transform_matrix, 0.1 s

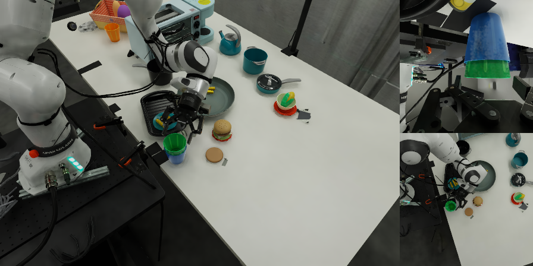R 305 -191 109, -80 -46 -39, 49 -87 0, 88. Camera 44 -638 791, 39 48 -78, 78 -63 0
matrix: 0.336 0.493 -0.803 0.305 0.189 -0.870 -0.455 -0.191 -0.923 0.001 -0.386 0.109; gripper: 0.088

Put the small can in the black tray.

matrix: 0.365 0.554 -0.749 0.318 0.290 -0.831 -0.474 -0.183 -0.885 -0.044 -0.464 0.142; gripper: 0.070
